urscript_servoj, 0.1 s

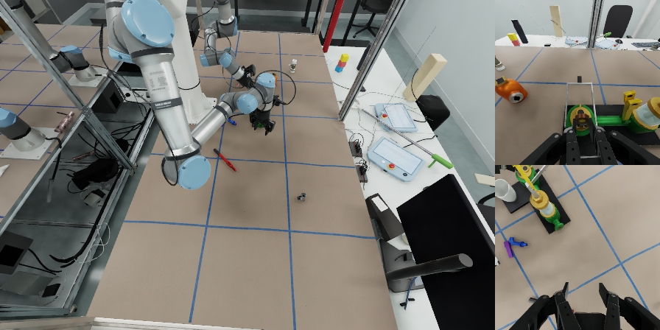R joints 46 -74 115 -98 120 -7, 443 -323 171, 0 0 -100, 86 -51 0, 66. L joints -12 -121 -104 -95 -56 -83, 415 91 100, 66 2 -75, 4 -100 1, 27. Camera 402 -1118 1009, -2 56 -83, 100 6 1
servoj([0.8047, -1.2831, 2.0154, -1.7018, 2.0934, -0.1205]) # right
rq_move(63) # right
servoj([-0.2094, -2.1195, -1.8221, -1.6666, -0.9821, -1.4478]) # left
rq_move(176) # left

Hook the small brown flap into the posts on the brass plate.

rq_move(64) # right
servoj([-0.2491, -2.1355, -1.8330, -1.6369, -1.1000, -1.4257]) # left
rq_move(254) # left
